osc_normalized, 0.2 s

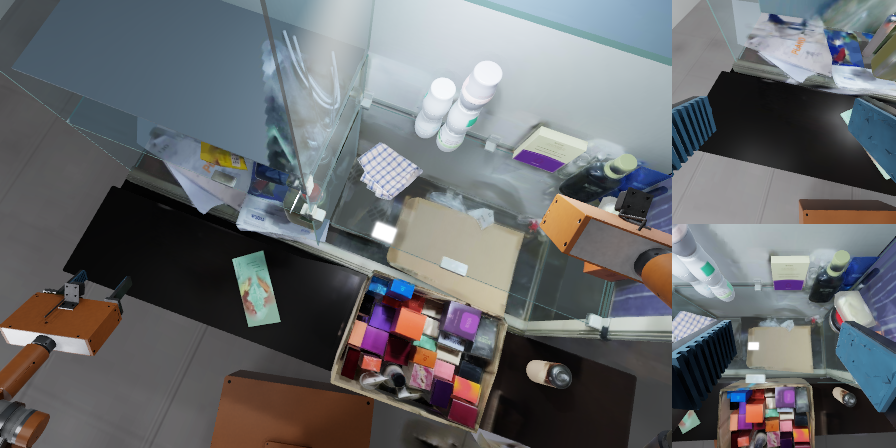R 698 -421 576, 57 -14 -81, -24 -97 0, 67. L 530 386 276, 74 1 -67, 1 -100 0, 88. Base. Camera 507 -104 1069, 26 4 -97, 14 -99 0

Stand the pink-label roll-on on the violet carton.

[0.000, 0.000, 0.000, 0.000, 0.000, 0.000, -0.51, 0.000, 0.000, 0.000, 0.000, 0.000, 0.000, -1.00, 0.060, -0.002, 0.026]
